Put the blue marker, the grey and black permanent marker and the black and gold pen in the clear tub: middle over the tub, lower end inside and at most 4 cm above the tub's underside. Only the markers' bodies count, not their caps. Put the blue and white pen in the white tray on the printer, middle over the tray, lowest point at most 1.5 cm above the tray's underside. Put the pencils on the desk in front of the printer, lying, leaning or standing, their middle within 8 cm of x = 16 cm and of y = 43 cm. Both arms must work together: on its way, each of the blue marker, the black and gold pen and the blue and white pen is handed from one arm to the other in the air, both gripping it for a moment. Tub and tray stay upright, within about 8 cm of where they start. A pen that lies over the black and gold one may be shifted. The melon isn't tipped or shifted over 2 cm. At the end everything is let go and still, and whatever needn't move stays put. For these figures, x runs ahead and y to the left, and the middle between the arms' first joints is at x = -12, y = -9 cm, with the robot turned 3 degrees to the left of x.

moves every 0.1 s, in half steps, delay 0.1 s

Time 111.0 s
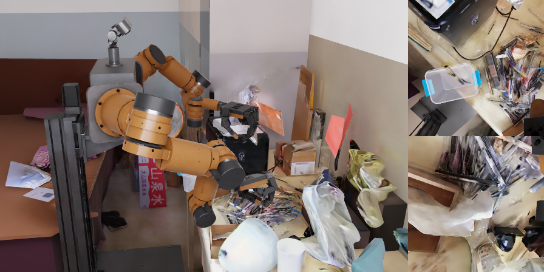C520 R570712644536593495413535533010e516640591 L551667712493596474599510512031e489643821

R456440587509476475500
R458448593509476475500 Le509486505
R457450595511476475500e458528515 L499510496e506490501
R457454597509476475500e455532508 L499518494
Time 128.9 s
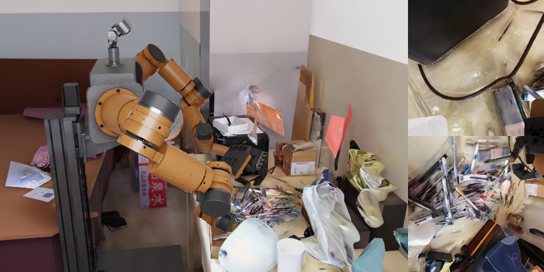C520 R552688671550574545419559494024e516651571 L569732722503599512598494520025e489648795

L504502501
L502506500
L500510500
L500514500
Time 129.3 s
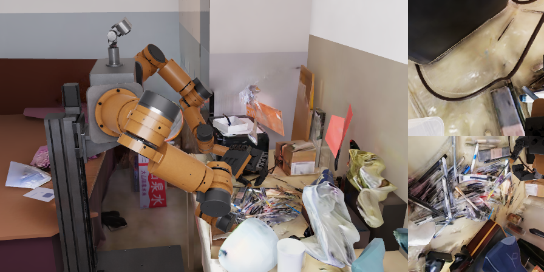C520 R552688671550574545419559494024e516651571 L570733722504599512598494520025e488648794

L500516500
L500516500
L500514500
L498510500
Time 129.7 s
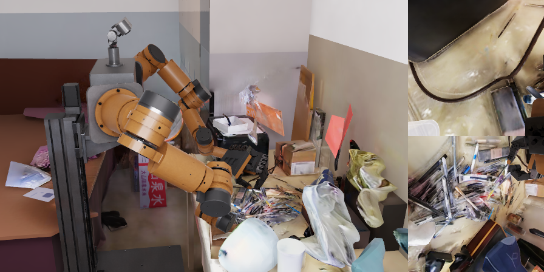C520 R552688671550574545419559494024e516651571 L570736722504599512598494520025e487649792

L498508500
L500508500
L500506500
hold
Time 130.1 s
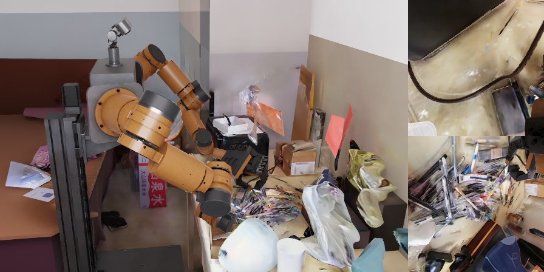C520 R552688671550574545419559494024e516651571 L570738722504599512598494521025e486650790

L500502500
hold
hold
hold
